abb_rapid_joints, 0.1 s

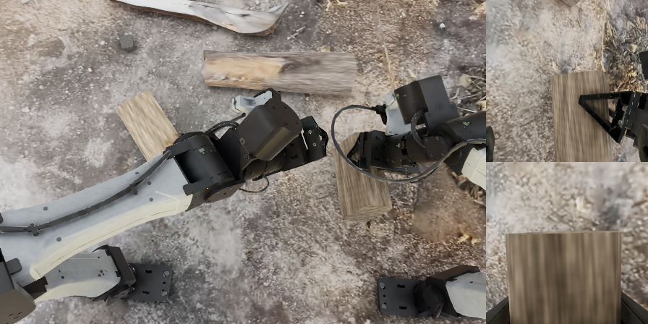R joints 21 80 55 -48 -12 24, 258 -171 103, 19 30 -93, 1 -95 -31, 60. L joints -55 82 61 -23 -2 -71, 240 -23 191, 45 -58 -68, 10 -72 68, 98. Camera -2 61 768, 34 2 -94, 5 -100 0
T_ROB_R: MoveAbsJ [21.2,80.3,54.6,-47.7,-12.3,24.1], vmax, fine, tool0;
T_ROB_R: g_MoveTo 60.2;
T_ROB_L: MoveAbsJ [-55.2,81.6,61.5,-22.7,-2.3,-70.5], vmax, fine, tool0;
T_ROB_L: g_MoveTo 98.2;

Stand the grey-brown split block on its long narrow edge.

T_ROB_R: MoveAbsJ [21.6,80.5,58.2,-49.0,-6.9,24.9], vmax, fine, tool0;
T_ROB_R: g_MoveTo 19.8;
T_ROB_L: MoveAbsJ [-54.0,81.1,60.0,-30.4,-3.4,-70.6], vmax, fine, tool0;
